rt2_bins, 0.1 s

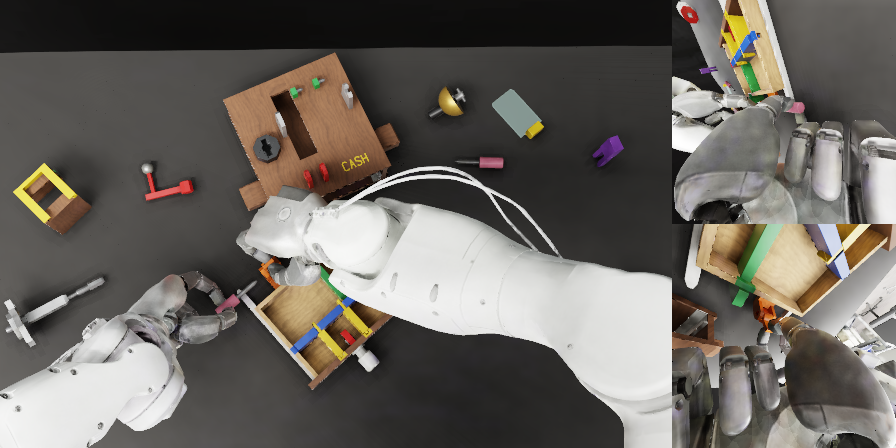R 443 64 47, -15 20 -97, -85 -52 2, 3, tips -43 -86 189, -40 -95 188, -23 -75 100, -5 -78 94, 15 -85 83. L 399 123 26, -5 -64 -76, 65 56 -51, 12, tips -38 87 191, -38 106 191, -17 77 102, 2 78 96, 21 80 84. Camera 260 -6 1026, 23 -3 -97, -11 -99 0

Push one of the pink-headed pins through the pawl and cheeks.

0 128 128 128 128 128 128 255 128 128 128 128 128 128 128 128 128 128 128 128 128 128 128 128 128 128 128 128 128 255 128 128 128 128 128 128 128 128 128 128 128 128 128 128 128
